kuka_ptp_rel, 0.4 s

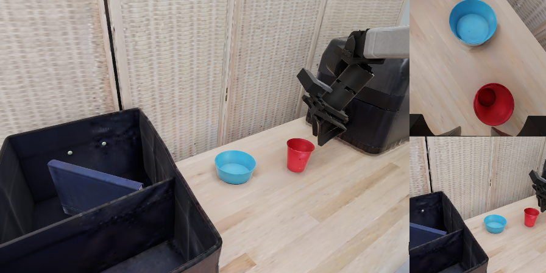R joints -28 106 92 -68 -27 -82, 350 -140 130, 32 34 -89, 82 -57 8, 42. Camera -9 461 491, 72 -48 -50, -54 -84 2

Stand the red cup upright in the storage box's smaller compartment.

PTP_REL {A1 -0.05, A2 -0.26, A3 -0.22, A4 0.12, A5 -0.01, A6 -0.09}
GRIP(42.3)
